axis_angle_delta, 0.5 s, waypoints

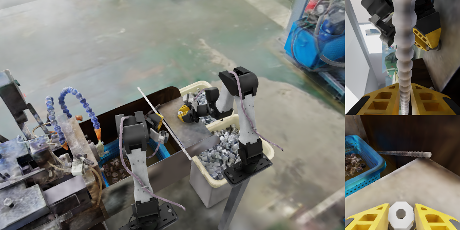R 392 -145 22, 58 74 -35, 78 -62 -2, 26. L 358 -19 98, 29 -95 -13, -1 13 -99, 10. Camera -367 354 1105, 55 -33 -77, -51 -86 1

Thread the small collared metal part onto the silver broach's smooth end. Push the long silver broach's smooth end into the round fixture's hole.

right position: 2.1 0.5 5.0; rotation: -0.26 -0.87 0.41 12.3; gripper: 0.0
left position: -0.5 0.0 4.2; rotation: -0.39 -0.89 -0.24 0.9; gripper: 0.0
